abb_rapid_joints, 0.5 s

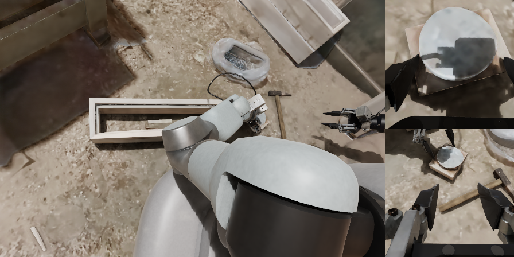R joints -42 33 -2 63 19 15 -69, 417 -346 233, 15 70 -70, 98 -21 0, 45. L joints 37 -84 26 -48 -18 15 18, 432 -137 37, 28 -61 -74, -83 -54 13, 91. Camera -17 368 991, 32 -22 -92, 14 -95 28
T_ROB_R: MoveAbsJ [-42.4,32.8,-2.3,63.2,19.0,15.2,-68.9], vmax, fine, tool0;
T_ROB_R: g_MoveTo 44.9;
T_ROB_L: MoveAbsJ [37.4,-84.4,26.5,-47.5,-17.8,14.9,17.9], vmax, fine, tool0;
T_ROB_L: g_MoveTo 90.9;

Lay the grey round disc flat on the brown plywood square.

T_ROB_R: g_MoveTo 45.4;
T_ROB_L: MoveAbsJ [42.1,-70.0,25.3,-74.9,-22.3,27.3,15.1], vmax, fine, tool0;
T_ROB_L: g_MoveTo 92.2;
